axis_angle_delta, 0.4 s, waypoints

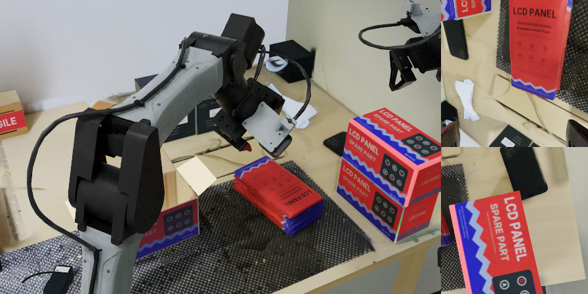R 277 -359 309, 46 -2 -89, -3 -100 1, 98. L 311 -62 242, 26 -50 -83, -24 80 -55, 69. Camera -398 276 779, 76 -28 -59, -35 -94 0

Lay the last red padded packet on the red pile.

right position: 0.0 0.0 0.0; rotation: 0.50 -0.86 0.01 0.1
left position: 0.5 0.6 1.1; rotation: -0.03 -0.39 0.92 1.6; gripper: 7.0
